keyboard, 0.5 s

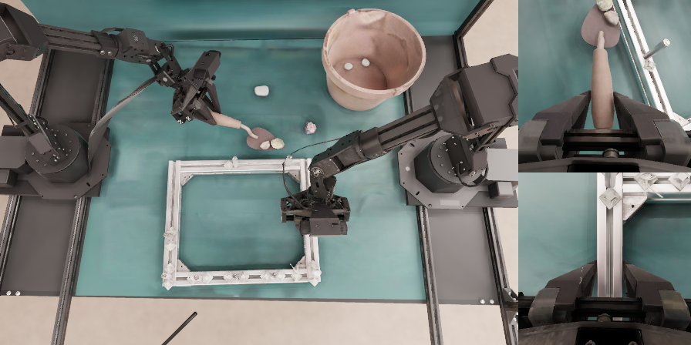R 135 873 133, 1 85 -52, -100 0 -2, 30. L -97 823 412, 60 70 -40, -30 -27 -92, 26. Camera 895, 1 95 31, 100 -1 0

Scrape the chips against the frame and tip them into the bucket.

R> x30 L> r4 w4 x10
